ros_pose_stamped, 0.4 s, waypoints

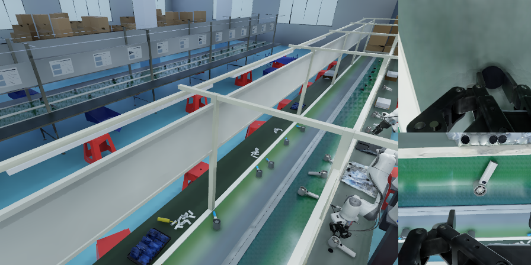R 345 -273 393, 45 1 -89, 2 100 2, 88. L 337 695 17, 5 0 -100, -99 13 -5, 29. Camera 415 2119 1449, 54 -68 -49, -78 -62 0
right_pose: {position: {x: 0.3451, y: -0.2733, z: 0.3926}, orientation: {x: 0.014, y: 0.973, z: 0.009, w: 0.231}}
right_gripper: {position: 0.0876}
left_pose: {position: {x: 0.3371, y: 0.6953, z: 0.0175}, orientation: {x: -0.659, y: 0.752, z: -0.016, w: 0.017}}
left_gripper: {position: 0.0288}

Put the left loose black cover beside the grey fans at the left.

left_pose: {position: {x: 0.3362, y: 0.6937, z: 0.0190}, orientation: {x: -0.658, y: 0.753, z: -0.014, w: 0.016}}
left_gripper: {position: 0.0210}
